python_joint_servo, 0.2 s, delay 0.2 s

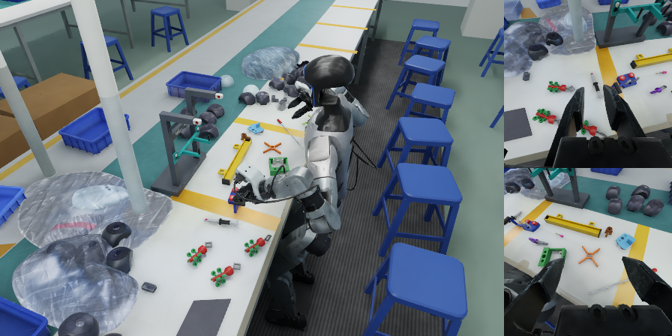R joints 29 -38 -70 -46 34 69 67, 160 -283 176, 74 32 -60, 35 -93 -6, 82. L joints 15 60 74 -42 -86 90 -9, 213 267 190, 79 -19 -59, -24 -97 0, 24. Camera -34 966 893, 22 -75 -63, -96 -28 0
right.servo_j([0.498, -0.670, -1.215, -0.811, 0.595, 1.206, 1.175])
right.gripper.move(0.082)
left.servo_j([0.265, 1.043, 1.295, -0.729, -1.498, 1.564, -0.162])
left.gripper.move(0.024)

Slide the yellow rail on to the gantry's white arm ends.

right.servo_j([0.176, -1.023, -0.750, -0.685, 0.582, 1.220, 1.025])
right.gripper.move(0.048)
left.servo_j([0.264, 1.043, 1.295, -0.729, -1.499, 1.564, -0.162])
